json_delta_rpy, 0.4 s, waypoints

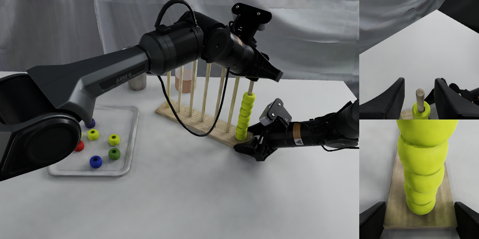R 432 -176 12, 39 72 -58, 87 -49 -2, 71. L 449 -161 218, 60 -56 -57, -69 -73 0, 33. Camera -62 -20 513, 74 3 -67, 5 -100 2

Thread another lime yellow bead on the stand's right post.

{"right": {"rotation": {"roll": 0.1, "pitch": 0.2, "yaw": -0.2}, "grip": 0.63}, "left": {"position": {"x": -17.6, "y": 16.3, "z": 22.0}, "rotation": {"roll": -0.2, "pitch": -0.1, "yaw": -0.6}, "grip": 0.38}}
